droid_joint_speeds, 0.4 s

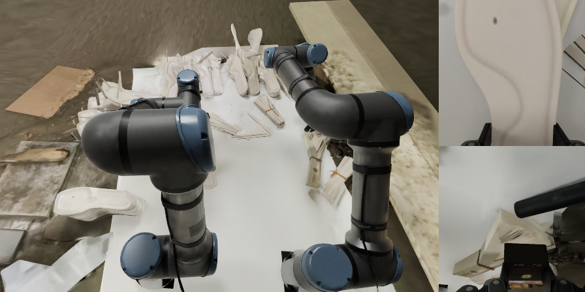R joints -81 -137 -58 -118 77 -14, 607 -347 89, -62 -33 -71, 47 -88 0, 37. L joints -84 -107 -113 -51 90 -15, 535 177 49, -1 0 -100, 36 -93 0, 64. Camera -98 40 929, 54 2 -84, 6 -100 1

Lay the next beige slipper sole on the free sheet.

[0.15, 0.14, -0.19, 0.09, 0.66, 0.67, 0.80, 0.34, 0.47, -0.60, 0.12, 0.00, 0.55, 0.49]
